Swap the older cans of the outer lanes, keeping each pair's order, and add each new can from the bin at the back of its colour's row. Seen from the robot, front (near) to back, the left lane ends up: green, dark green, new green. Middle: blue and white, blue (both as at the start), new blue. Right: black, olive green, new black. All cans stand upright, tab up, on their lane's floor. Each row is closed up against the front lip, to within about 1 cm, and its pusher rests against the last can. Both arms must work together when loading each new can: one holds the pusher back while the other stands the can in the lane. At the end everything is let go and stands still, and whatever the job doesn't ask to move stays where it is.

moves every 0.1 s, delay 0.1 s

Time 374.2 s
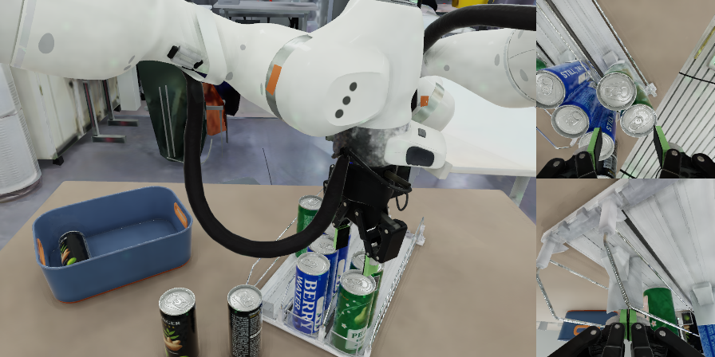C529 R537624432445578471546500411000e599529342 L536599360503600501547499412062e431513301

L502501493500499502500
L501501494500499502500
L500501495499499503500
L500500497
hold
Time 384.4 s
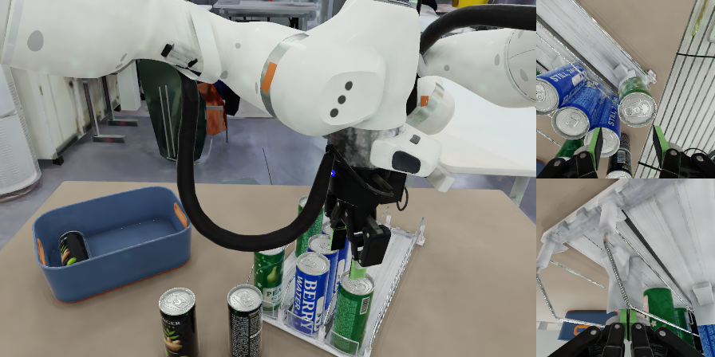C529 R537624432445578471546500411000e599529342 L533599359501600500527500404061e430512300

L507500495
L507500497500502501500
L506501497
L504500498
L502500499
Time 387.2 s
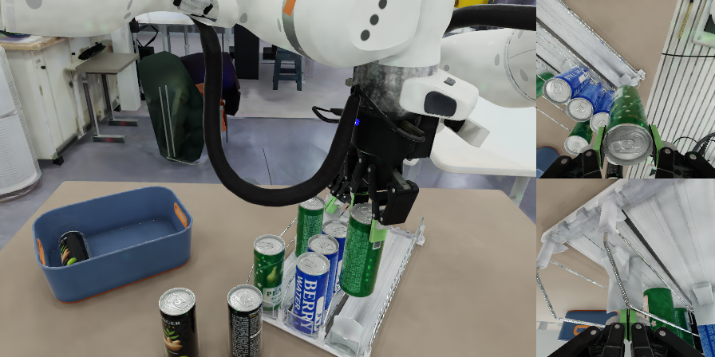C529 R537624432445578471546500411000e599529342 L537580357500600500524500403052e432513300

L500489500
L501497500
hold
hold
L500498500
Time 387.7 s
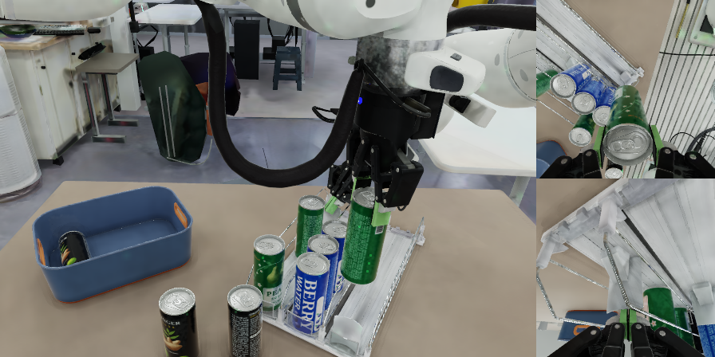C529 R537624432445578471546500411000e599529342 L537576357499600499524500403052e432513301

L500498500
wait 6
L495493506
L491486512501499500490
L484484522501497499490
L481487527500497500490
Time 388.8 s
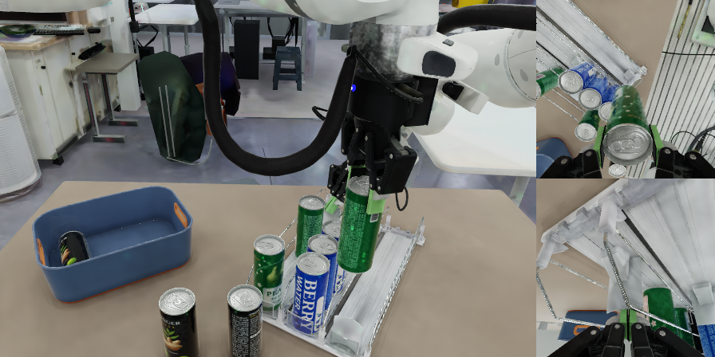C529 R537624432445578471546500411000e599529342 L535572360500600500526500403052e431513301

L479491530500497500490
L489494517
L490498516
L485501521500498500490
L478501533500497500490
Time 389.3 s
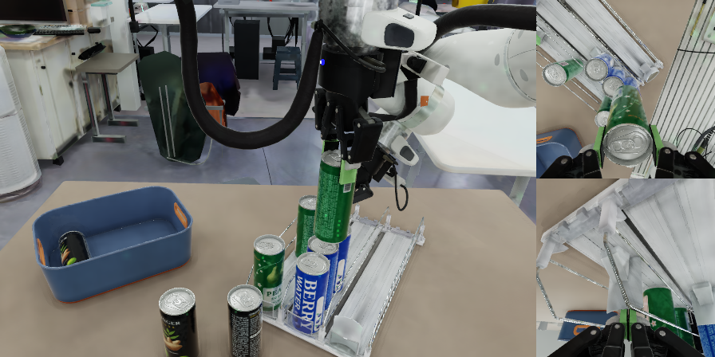C529 R537624432445578471546500411000e599529342 L527568371500600500529500404052e429513302

L485501523
L489507518500498499490
L487513522
L481517529500497499490
L487524520
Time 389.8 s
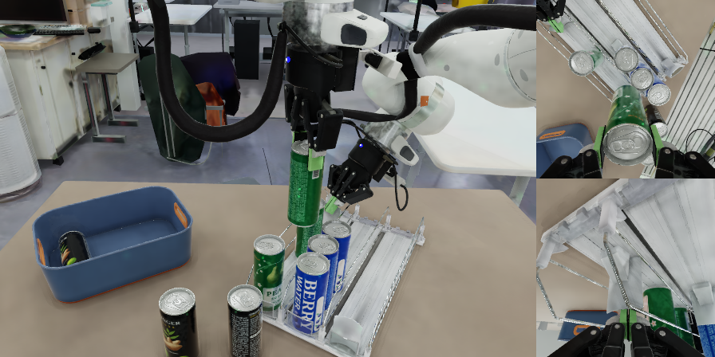C529 R537624432445578471546500411000e599529342 L517571385501600500534500406052e428513305

L494530512500498500490
L495536510
L496523509
L499522504
L501528499
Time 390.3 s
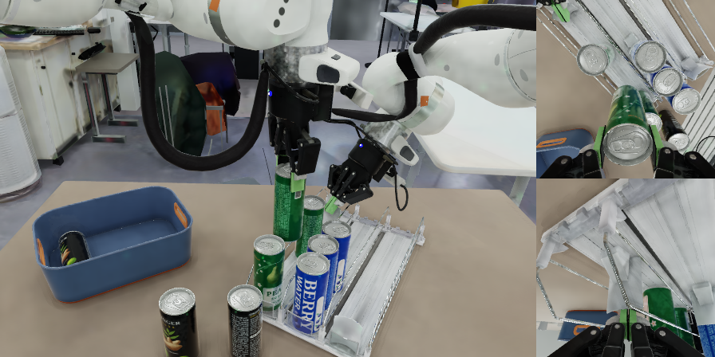C529 R537624432445578471546500411000e599529342 L513585391501600500536500407052e427513306

L500539500501499500490
L501529502
L501523502
L500522501
L500526501
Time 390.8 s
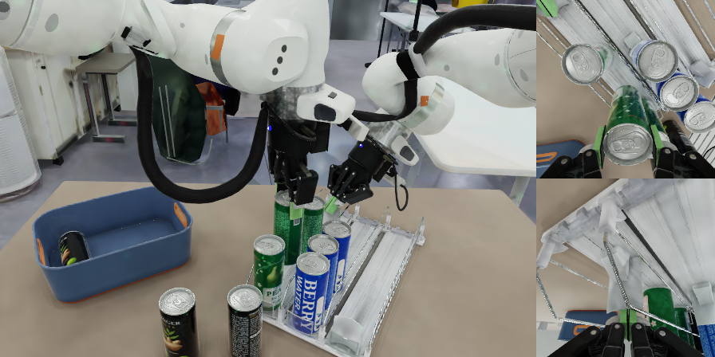C529 R537624432445578471546500411000e599529342 L513600390501600500537500407052e428513307

L501522501
L501512501
L501510500
L501510501
L501510501
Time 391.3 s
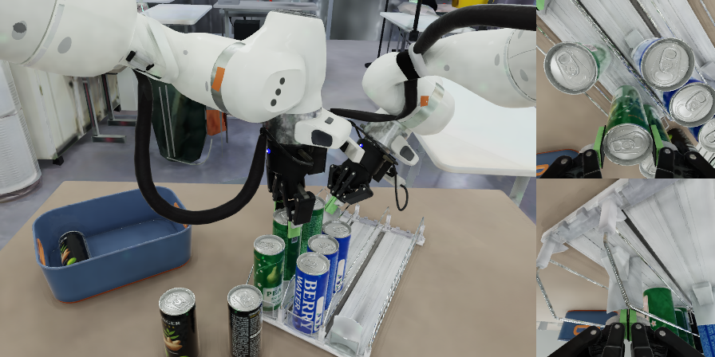C529 R537624432445578471546500411000e599529342 L513608390501600500537500407052e429514308

L501509501
L501507501
L501506500
L501506501
L501506501
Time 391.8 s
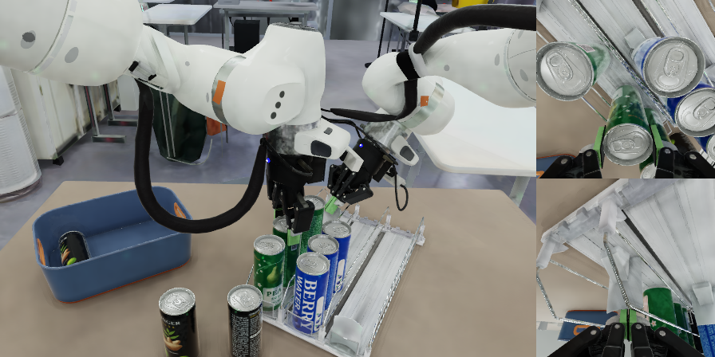C529 R537624432445578471546500411000e599529342 L513611390501600501537500407052e430515308

L501505501500500499514
L501503500500500499509
L501503500500500500509
L500502500
hold
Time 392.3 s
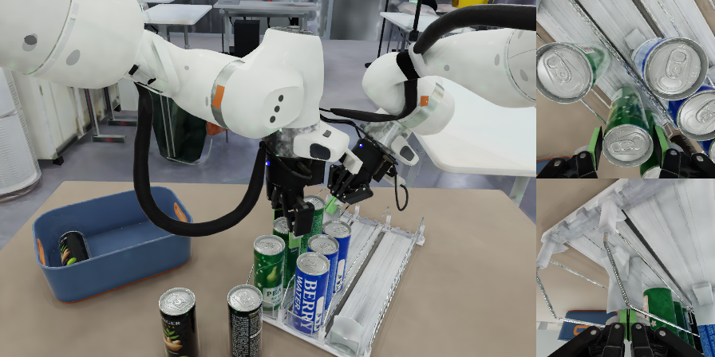C529 R537624432445578471546500411000e599529342 L513612390501600500537500407061e430515308

hold
hold
hold
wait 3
L501492500
L501484500
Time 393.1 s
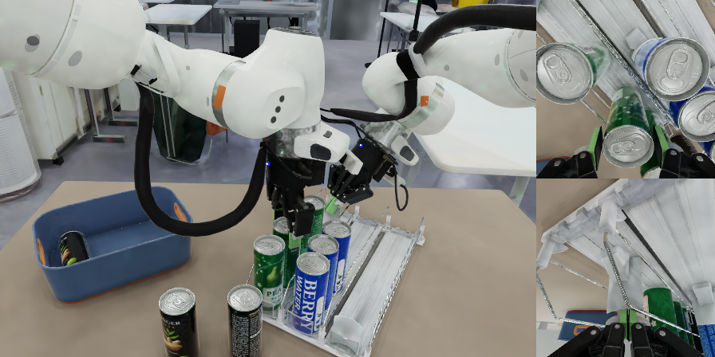C529 R537624432445578471546500411000e599529341 L513612391501600501537500407061e430515308

R496500493 L495472500500498501500
R492500486 L489466500499495501500
R492500486 L490474500499496501500
R490499482 L482486502499491503500
R487497478 L473494504499485504500
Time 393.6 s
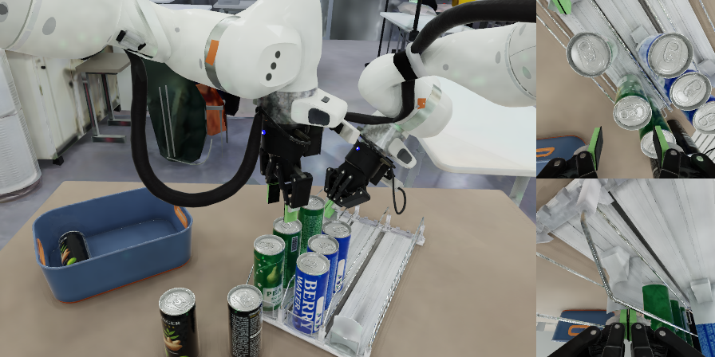C529 R535624427445579471546500411000e598526338 L509600391499600499545500411061e427513307

R489497481 L477494504499490503500
R495487492 L476497502499491503500
R501477502 L473506502499486504500
R501478502 L474507505500488503500
R501477501 L473503504499489503500
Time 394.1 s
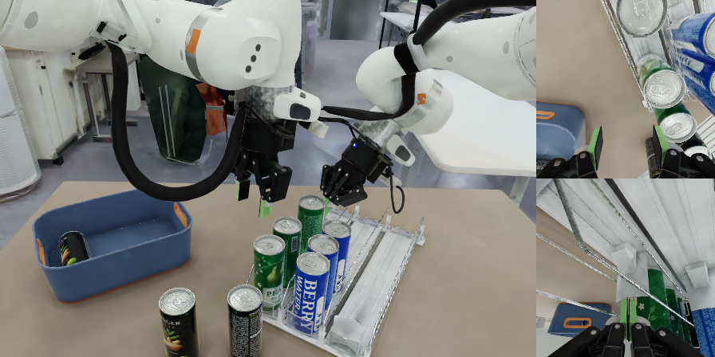C529 R532618423445579472546500411000e598523334 L496600394492600497563502422061e424512306

R502477501 L470503502499486504500
R502477502 L473504504499489504500
R502479493500501498500 L473503504499489503500
R500484486500501497500 L471502502499486504500
R499486486501501497500 L473502503499489503500
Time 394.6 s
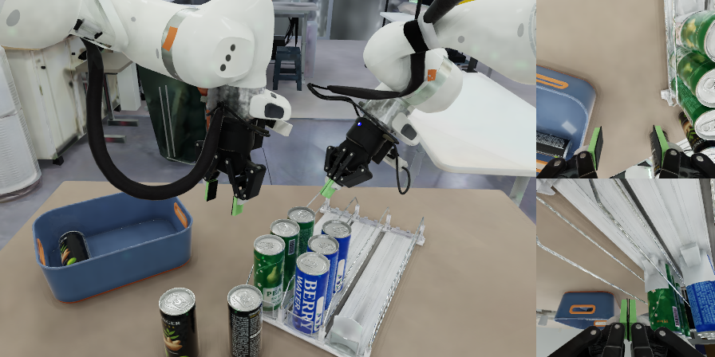C529 R533608423446580473545500411000e599520330 L483601396487599493579506439061e422511306

R500483480501502496500 L476501503500491502500
R501484473502502494500 L478501501499489503500
R500478466503502493500 L472502503499488504500
R500484477502502496500 L482501503499493502500
R502497477501502497500 L485501502500493502500
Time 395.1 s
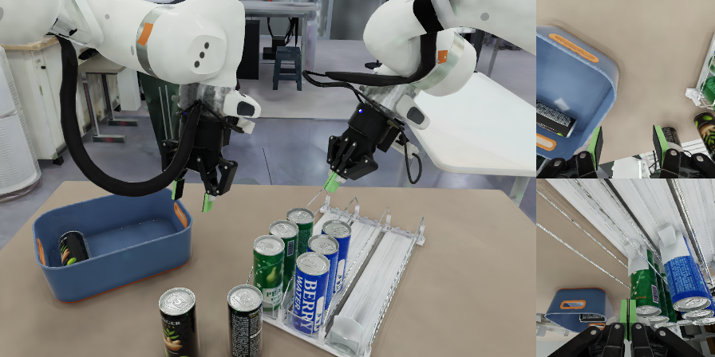C529 R533598412453585478542500409000e599512316 L469602399483598488589510455061e419511307

R502504472501502496500 L481502501499490502500
R501498460502502494500 L473502504499489503500
R500494468502502495500 L481502502499492502500
R502499471501502495500 L482503501499491502500
R502503470501502495500 L476504503499488503500
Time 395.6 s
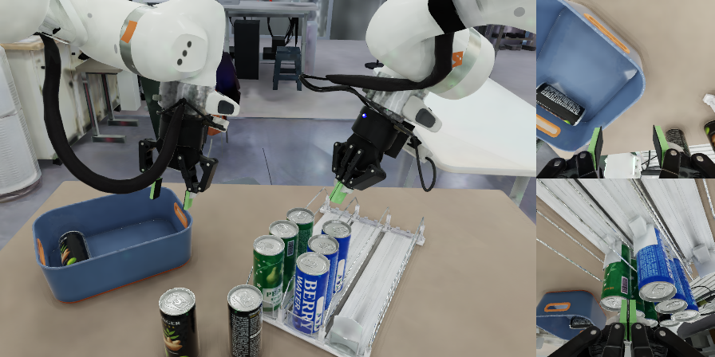C529 R534597399459589482539499408000e600507300 L460603400480597484594514470061e418511307

R500499465502502495500 L471505505499488503500
R501496464503502495500 L471505505499488504500
R503500466502502495500 L470507504499486505500
R501502474501502496500 L475506504499489503500
R500500475501502496500 L475505504499488503500
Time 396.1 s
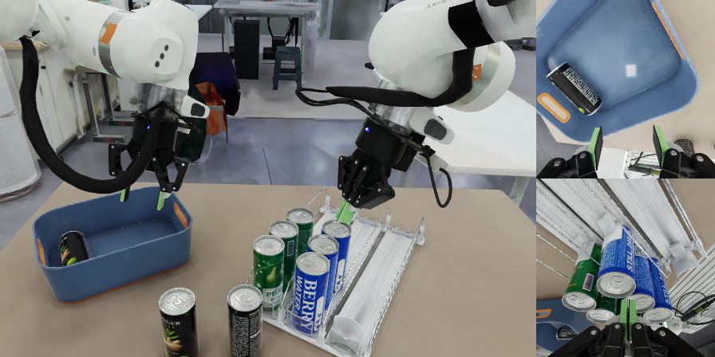C529 R535597383466593486535499407000e602506285 L445605403478595478598521493061e417511310

R501499475501501495500 L473505503499486504500
R501500478501501496500 L476505504499490503500
R501499478501501497500 L478505505499490502500
R502500479501501497500 L479505503499488503500
R502501476501501496500 L472507505498487503500
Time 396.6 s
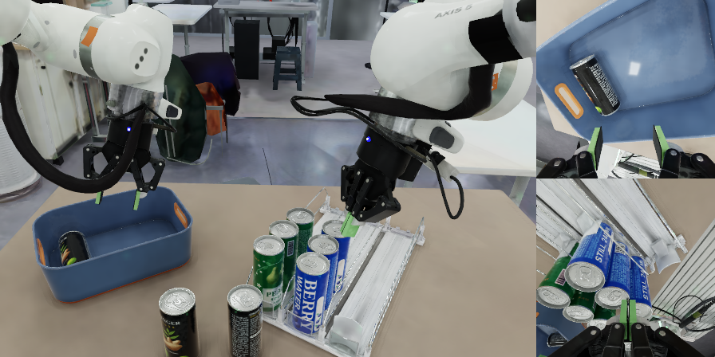C529 R535596373472595489533499406000e604506274 L432608404477593472595527514061e416512312

R501499476501502496500 L475507505499488503500
R502500480501502497500 L481505503499490503500
R501500482501501497500 L482506503499491502500
R501500483 L483506503499492502500
R501501484500501498500 L485505503499492502500
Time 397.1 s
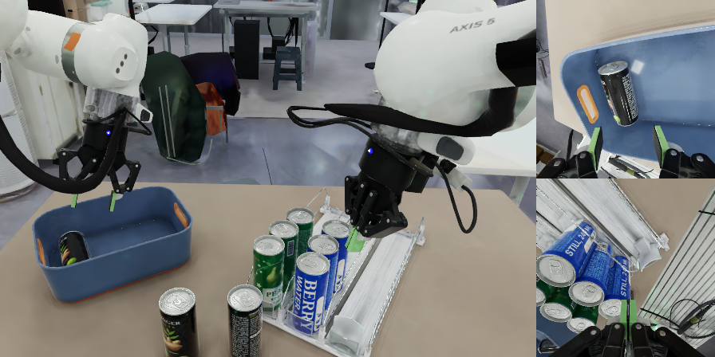C529 R536596364476597493531500405000e606508264 L420611407478591466589533532061e416514317

R502501487500501498500 L488504502500493501500
R500500488 L489503503500494501500e495502506
R500500491 L493502501500497500500
R501501492500501498500 L495502501499497501500
R501501492 L495502500499497501500
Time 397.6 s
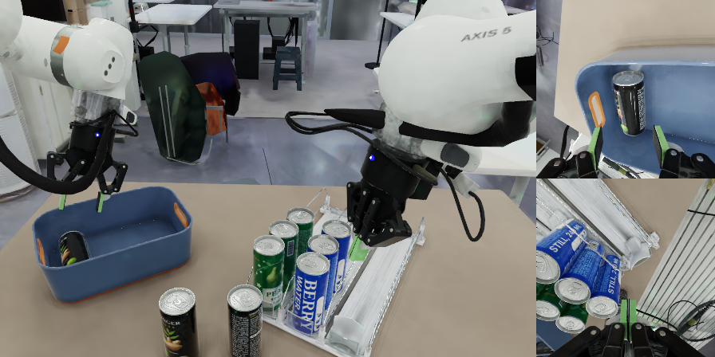C529 R536596359479597494530501405000e607510259 L414613408480591463584536540061e415515319

R501501492 L495502501
R501500495 L494502501500497500500
R501501497 L495501501500497500500
R500501498 L495502501
R500501498 L496502501500498500500
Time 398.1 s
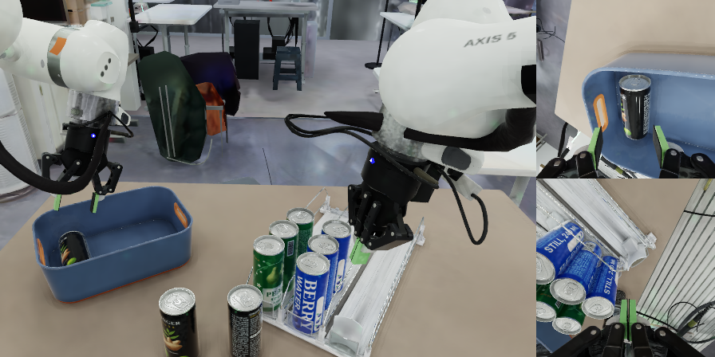C529 R536596358480598494529501404000e607510257 L411613408480590461581537544061e415516321

R500501498 L496502501500497500500
L497501501
hold
hold
hold
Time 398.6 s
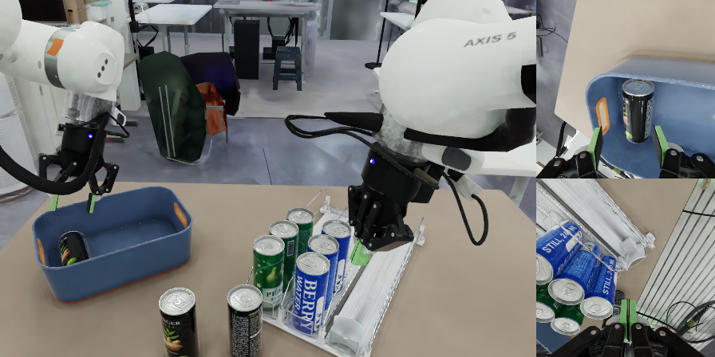C529 R536596357480598494530500404000e607510257 L410614409480590461580538547061e415516322

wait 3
R498510495 L499511498
R496519491 L498522496
R494525489 L497534494
R494523490 L496536494
R496519492 L497532494501499500500
R496520492 L497528495
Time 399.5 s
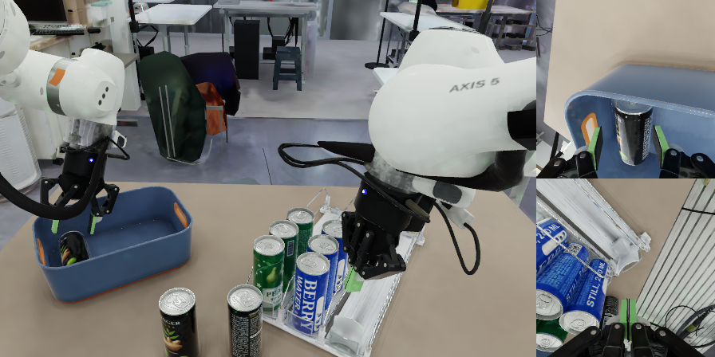C529 R534606352480598493530500404000e607510257 L408629406481590460580538547061e416517323

R495522491 L498525495
R495523493 L498517497
R497522497 L499510498
R499519500 L500503500500500500463
R499518500 L500502500500500500463
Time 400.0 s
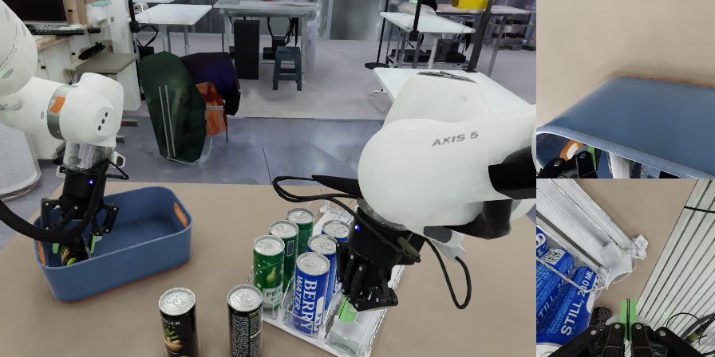C529 R533617350480598493529500404000e606510259 L407636404481590460580538547059e416518325

R499516501 L500501500500500500466
R499514501 L500500500500500500472
R501511503 L500494500500500500472
R502508505 L500489500500500500472
R503505506 L500474500
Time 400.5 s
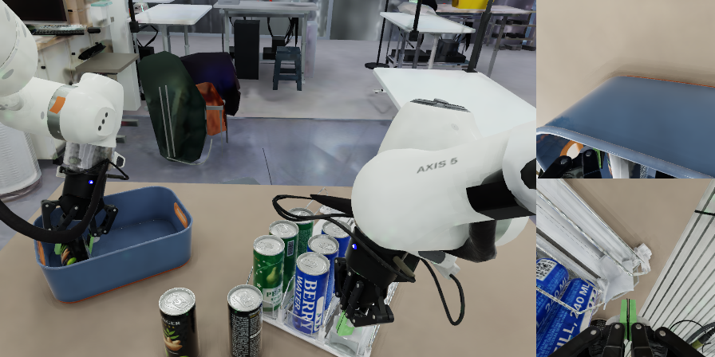C529 R533623350480598494529500404000e604508263 L407635404481590460580538547053e416518324

R503503507 L500464499
R503501506 L500468499
R502500505 L500475499
R502500504 L499481499
R502500505 L499479500
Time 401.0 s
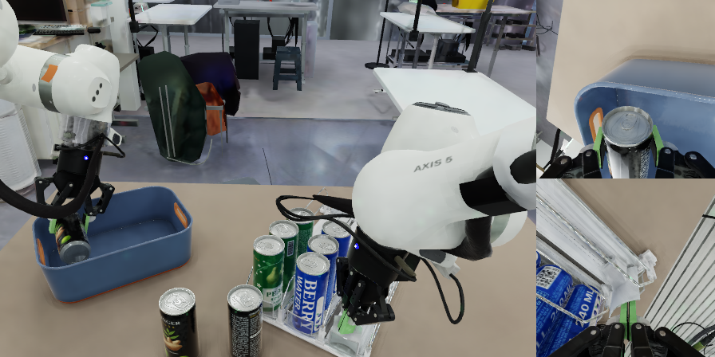C529 R534625352480598493529500404000e604508265 L408622404481590460580538547053e414515320

R502500505 L499480499
R502500504 L500486499
R502499504 L500490499
R502499503 L500491499
R502499503 L499490499
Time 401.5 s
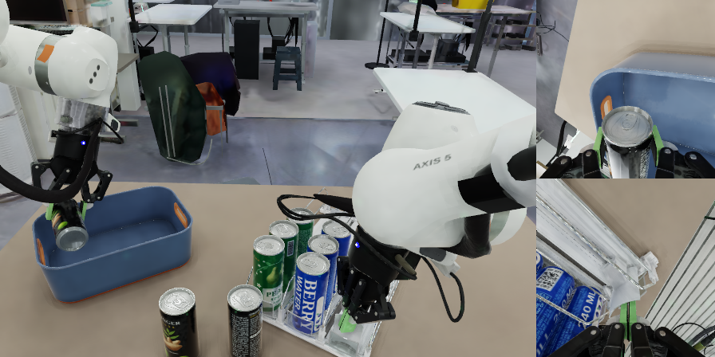C529 R535625353480598493529500404000e604508266 L408615404481590460580538547053e413515319

R501499503 L499490499
R501499503 L499490499
R501500502 L500492499
L500494499
L500497499
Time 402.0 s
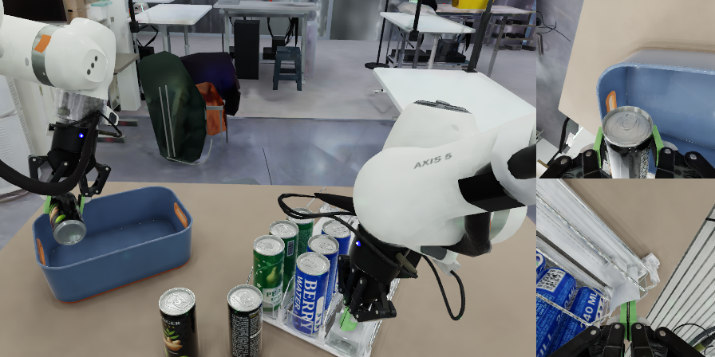C529 R535625353480598494529500404000e604508266 L408612404481590460580538547053e412514318

L499498499
L499498499
L499498499
L499498499
hold
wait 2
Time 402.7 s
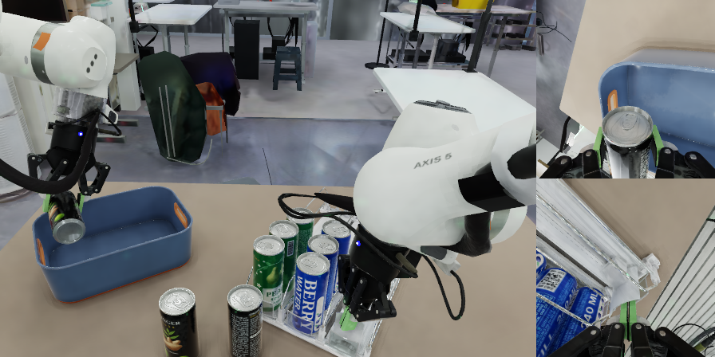C529 R535625354480598494530500404000e603508266 L407611404481590460580538547053e412514317

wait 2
L506496500502502498490
L512492500503505496490
R504500507 L522484500505509492490
R508500515 L527480500506511490490
R508500514 L520486500505508492490
R511500519 L517489499504507493490
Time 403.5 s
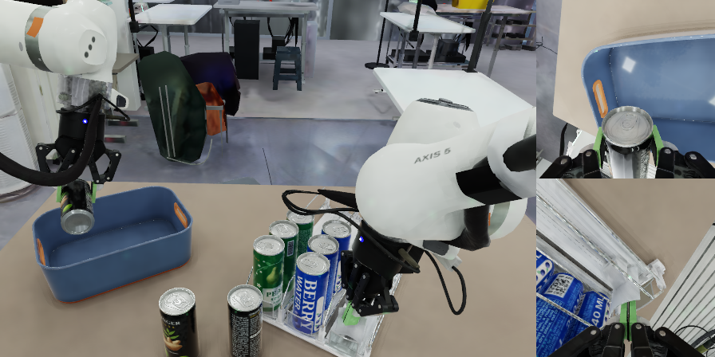C529 R538625358480598494529500404000e603507269 L417603404487595470589524538053e409510310

R515499524 L518489501505509493490
R519499531 L523484501506509492490
R518499532499499500500 L523482498505509492490
R517499529499498500500 L521485500505509491490
R517499529 L522486502505509492490
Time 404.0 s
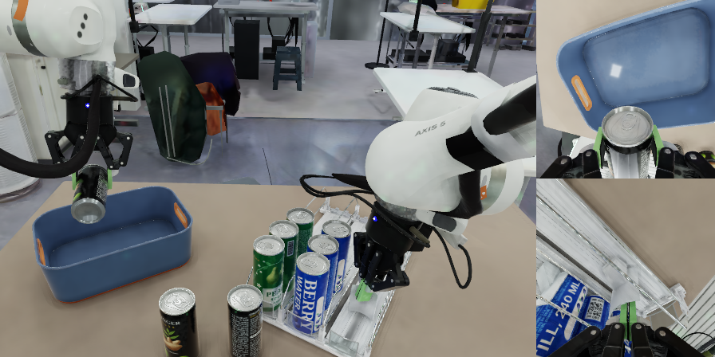C529 R546625372480598494531500405000e601506279 L427596404496598480597509524053e405508302

R517499530497496504500 L525483500506510491490
R517499530496494506500 L527481500507511490490
R514499524496495506500 L521485500505508492490
R512499521497495505500 L521485500505509493490
R510498520496493506500 L526483502506511491490
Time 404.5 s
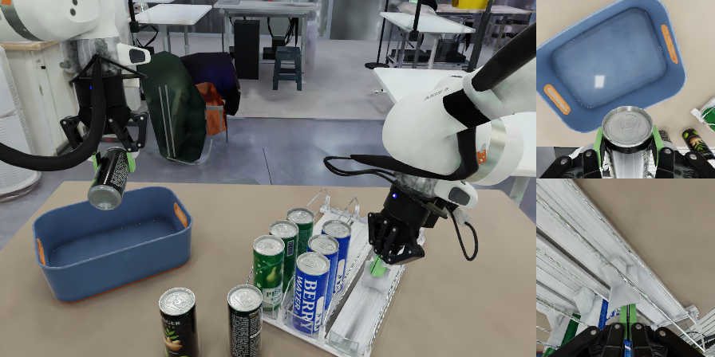C529 R554625384474596488537499407000e601506292 L438588404507599489599494508053e402507296

R509498518497495506500 L523484501505508492490
R510498520496495506500 L522487499505509492490
R508498517497494505500 L528490501506512490490
R506497514497496504500 L525492501505508492490
R507498515497497505500 L524496500505507493490
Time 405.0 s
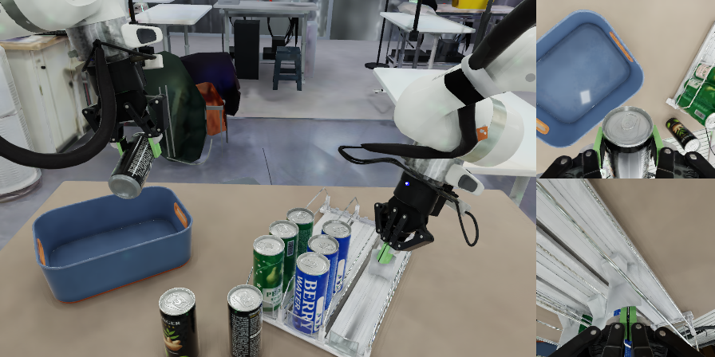C529 R560625395466592479547497412000e602508304 L452581404521598496597478487053e400506293

R506498512497495505500 L529498502506510491490
R505498512498496504500 L529499500505508492490
R506498513498497503500 L526500500505509493490
R504499510498496503500 L530498501507511491490
R505498509498497503500 L528498500505508491490
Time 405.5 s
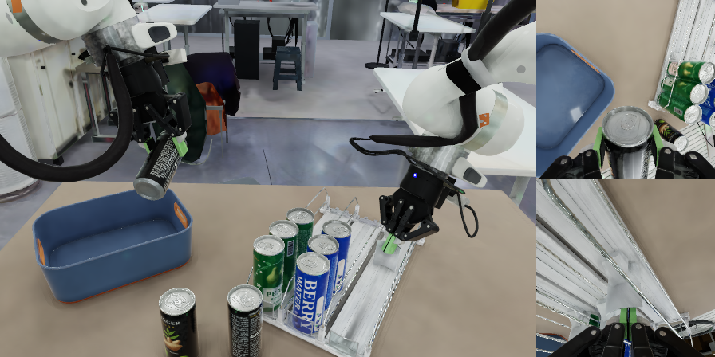C529 R562625399462589474552498415000e603510311 L464580404533594501590469470053e400506292

R506498511498497503500 L527499501505508492490
R504498509498497503500 L530497502506511491490
R503498508498498503500 L528498502505508492490
R504498509499498503500 L527501502505508492490
R503499508499497503500 L530498502507511490490
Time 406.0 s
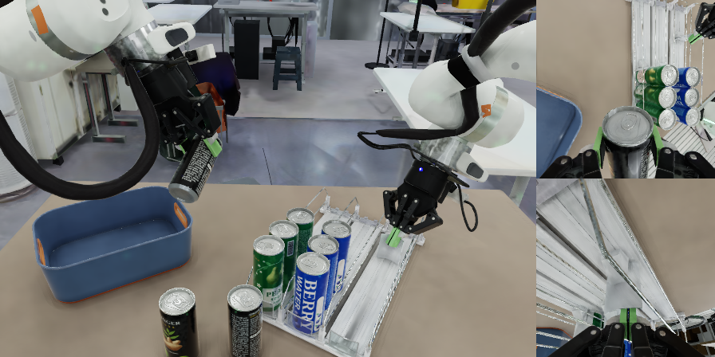C529 R565625404459586470556498417000e604513318 L478579404546589502579460453053e401506292

R502499506498498502500 L527498501505508492490
R502499507498498502500 L527500503504508493490
R502498506499498502500 L530497503506511491490
R502498505 L528497502505508491490
R502498506499498502500 L528500503505508492490
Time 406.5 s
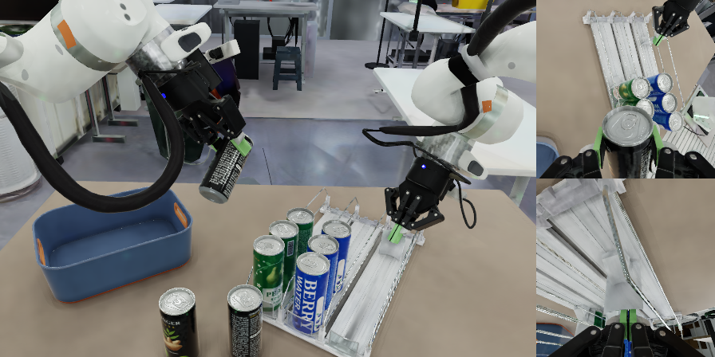C529 R567625407457584467559498419000e605515323 L493578403559580501562455436053e404507295

R502498505499498502500 L531497502506511491490
R502498505 L527497502505508492490
R501498504499499501500 L527501504505508492490
R501498503499498502500 L530499502506510490490
R501498504 L528499502504508492490
